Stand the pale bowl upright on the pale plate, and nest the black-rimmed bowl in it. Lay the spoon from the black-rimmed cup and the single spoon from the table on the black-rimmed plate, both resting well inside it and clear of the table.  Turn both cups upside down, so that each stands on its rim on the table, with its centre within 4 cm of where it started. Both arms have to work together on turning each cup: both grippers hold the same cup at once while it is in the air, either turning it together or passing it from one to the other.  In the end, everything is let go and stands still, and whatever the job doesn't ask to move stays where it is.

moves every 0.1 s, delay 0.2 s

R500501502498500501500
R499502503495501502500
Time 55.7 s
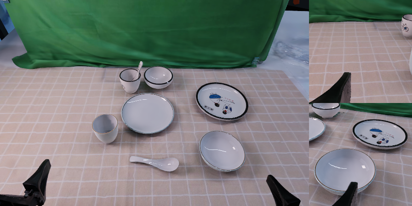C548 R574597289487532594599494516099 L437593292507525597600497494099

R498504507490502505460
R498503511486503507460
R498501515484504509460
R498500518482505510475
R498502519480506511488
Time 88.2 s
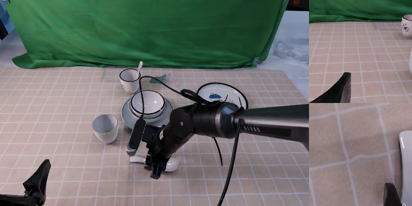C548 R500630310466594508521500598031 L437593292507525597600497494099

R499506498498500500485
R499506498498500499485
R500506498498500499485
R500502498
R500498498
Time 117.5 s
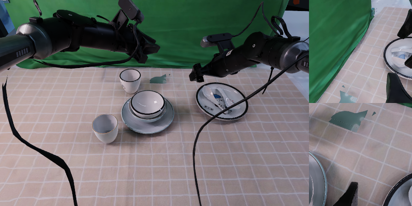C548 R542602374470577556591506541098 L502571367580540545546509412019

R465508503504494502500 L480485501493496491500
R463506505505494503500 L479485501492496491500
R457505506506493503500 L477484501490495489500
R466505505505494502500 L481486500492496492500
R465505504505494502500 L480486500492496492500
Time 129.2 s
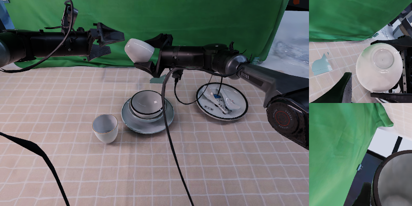C548 R492587380414526543469539414076 L475574373583525550550429451097

R497485494502498502490
R497485494502498502490
R498487495
R498489495
R498490495
R498490495
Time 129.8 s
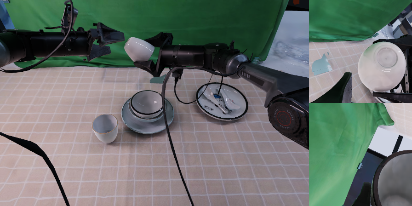C548 R492586380414526543468540414076 L475574373583525550550429451097

R498490495
R498490495
R498492496
R498495497
R498498498
R498499499
hold
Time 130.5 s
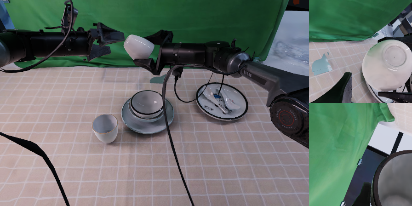C548 R492584379413524543469540414076 L475574373583525550550429451097

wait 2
L503501501500501500500
L507503503
L515506506500501501500
L521510509499501502500
L523511511
L522511510
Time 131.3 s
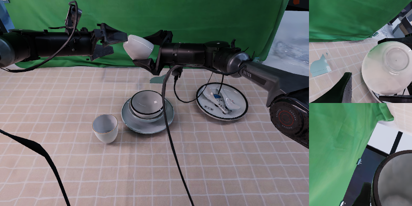C548 R492583379413524542469540414076 L479575374583525549551430450097

L518510509
L511506506
L509504505
L508503505
L508503505
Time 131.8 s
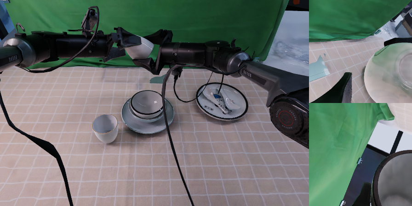C548 R492583379413524542469540414076 L486579377583527548551430450097

L508503505
L506502504
L506502504
L506502504
L506502503
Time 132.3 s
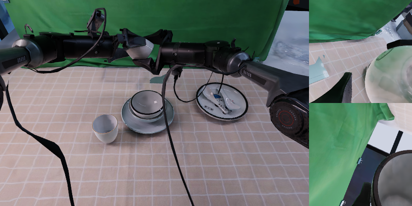C548 R492583379413524542469540414076 L489580379583527548552431450097

L504501502499499499460
L502500502499499499460
L500500502500499499460
L499500502499499499460
L499500502499499499460
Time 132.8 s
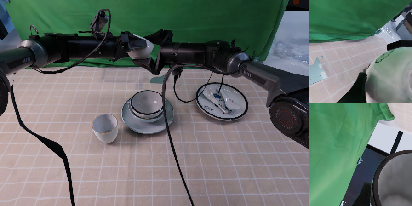C548 R492583379413524543469540414076 L491581379583527548551430450072

L499500502499499499460
L499500502
L499500502
L499500502
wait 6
R500500499500500500524
R500500499500500500524
R500500499500500500520
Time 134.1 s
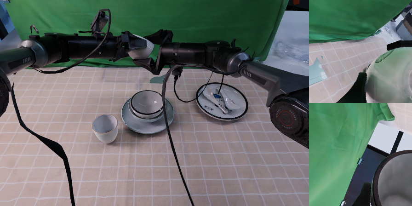C548 R492583379413524543469540414077 L491581379583527548551430450072

L501496497
R502501502 L501493496503502501490
R502502502 L501494496503502501490
R502502502 L502494496503502501490
R507502500 L501494496503502501490
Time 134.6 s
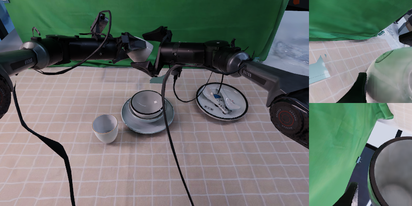C548 R491583378412524542470540414099 L490583380582528549552428453072

R512502498 L499494497503502501490
R524502495 L496494498503502501490
R534502494 L494495499503502501490
R544498500499504499500 L492498500503503504490
R548493505499506499500 L492502501503504507490
R539493506499506499500 L495504499503505507490
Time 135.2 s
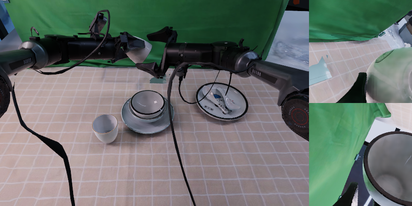C548 R498581376412523542470540414099 L488582381582527550553429453072

R536490510499506499500 L497509499503505511490
R536489513499506499500 L498513499503506514490
R536489515498507499500 L498514500503506515490
R537485517499507499500 L497519502503507519490
R538482518500508499500 L496524503503507522490
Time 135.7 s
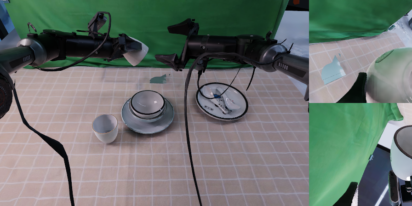C548 R512575380416523549462540416099 L486586383580537548559438449072

R527488512500505499500 L496527504504508525490
R517496507499503499500 L498529504504508526490
R508502503 L498528504504508526490
R505504502 L497528504504508526490
R505504502 L496527505504508527490
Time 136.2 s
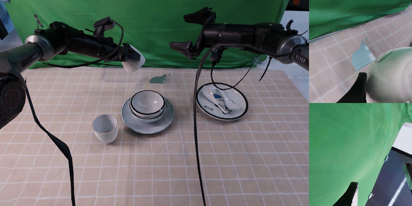C548 R521569384418522553458540419099 L484595386571555544569457442072

R505504502 L495527505504508527490
R505504503 L495527505503508526490
R505504503 L495527505503507525490
R505504503 L495529504503506521490
R505505502 L496528503503505517490
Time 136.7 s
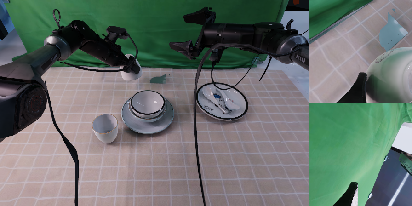C548 R521569383418523553458539418099 L482608389551576539573486433072

R505505502 L497519502503503511490
R505505502 L498514503503502507490
R505505502 L499511504503501504490
R505505502 L499512503503502503490
R505505502 L499512502503502503490
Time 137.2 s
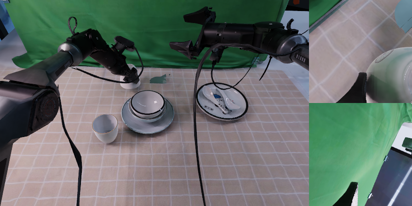C548 R521569383418523553458540418099 L482617389543582538572495430072

R505505502 L500510501503502503490
R504504502 L501508501502501502490
R503504501 L502506501502501502490
R501503501 L502505501502502502490
R501503501 L502504501502502501490
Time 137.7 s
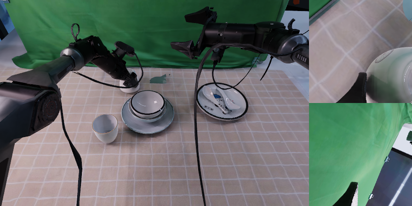C548 R522569384419523554458540419099 L481622389541583538572496431072

R500503501 L502504500502502501490
R500503501 L502504500
R500503501 L501503499
R500503501 L501503499
R500503500 L501503499
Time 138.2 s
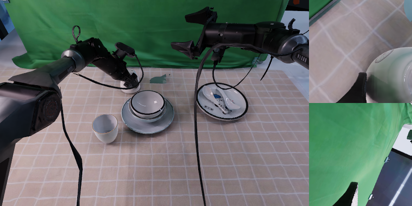C548 R522569384419523554458540419099 L481623389542582539572497430072

R500502501 L500503499
R500503501 L501503498
R500503500 L501503499
R500502501 L500503499
R500502501 L500503499
R500502501 L501503498
R500502500 L501503498
R500502500 L500503498
R500502501 L500503499
R500502501 L501503499
R500502501 L501503498
R500502501 L500503498
R500502501 L501503498
R500502500 L501503498
L500503499
L501504498
L501503498
L500503498
L501503498
L501503498
L501503498
L500503498
L500503498
L500503498
L501503498
L501503498500501502517
L500503498500501502517
L500503498500501502514
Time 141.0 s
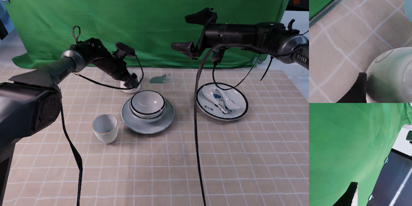C548 R522570384419524553458540418099 L481623390542582540571497430072

L500502499
hold
hold
R506499497500500499500 L498496498
R512499493 L496491497
R524498485501499497500 L493482494
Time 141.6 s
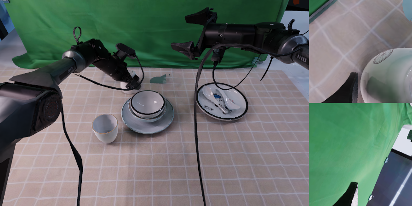C548 R522570384419524554458539418099 L482624389542582539571497430087

R533493478502498495500 L491473493
R531489477503497496500 L489472493
R531489475502496495500 L488474489
R531491473502496495500 L486476485499499502500
R534492471501496495500 L485476483498499502500
